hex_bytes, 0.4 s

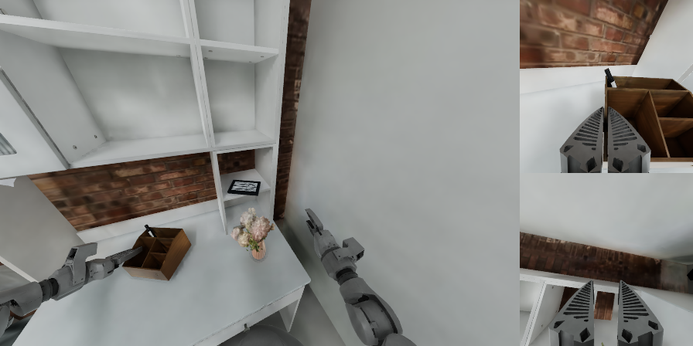R 217 476 454, -13 9 99, 19 98 -7, 58. L -547 634 403, 25 52 82, 96 -22 -16, 7. Base. Camera 716, 0 49 87, 100 -1 0

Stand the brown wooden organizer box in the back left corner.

80080080080080080080686D8157C57B483C5D9FFF800800800
